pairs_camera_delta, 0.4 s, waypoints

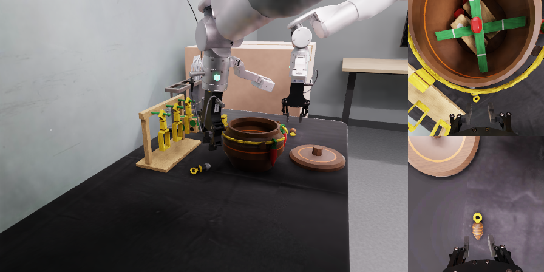R 303 -60 978, -3 98 21, -96 -9 27, 33. L 14 12 712, -6 88 47, 40 46 -80, 30. Camera 364, -2 -93 -37

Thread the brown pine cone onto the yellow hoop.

R: position x=+0 y=+0 z=+0 grip=+1 | L: position x=-17 y=+24 z=+26 rotation rx=-0.1 ry=-9.4 rz=-5.9 grip=+1
